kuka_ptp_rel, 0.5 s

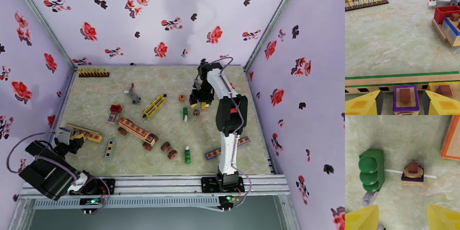R joints 9 126 113 -83 -11 3, 389 -208 90, -15 17 -97, 9 -98 -19, 48. L joints 57 74 18 -3 62 58, 239 403 64, 87 -28 -41, -32 -94 -5, 40. Camera -121 -44 912, 48 -3 -88, -2 -100 2

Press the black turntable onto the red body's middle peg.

R: PTP_REL {A1 0.00, A2 0.36, A3 0.42, A4 -0.39, A5 -0.11, A6 0.00}
R: GRIP(47.7)
L: PTP_REL {A1 0.00, A2 0.04, A3 0.00, A4 0.05, A5 0.00, A6 0.00}
L: GRIP(38.7)
